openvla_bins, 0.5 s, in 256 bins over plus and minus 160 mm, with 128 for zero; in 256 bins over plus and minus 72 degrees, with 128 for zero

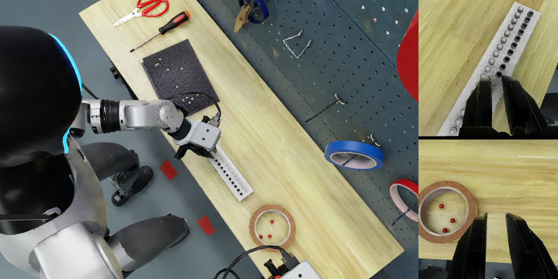R 171 259 727, 55 -22 80, 61 76 -21, 17. L 6 32 852, 61 50 61, -43 86 -26, 11. Camera 873, 0 -28 -96

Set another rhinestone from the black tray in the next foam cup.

128 128 128 128 128 128 52 100 41 149 153 86 130 32
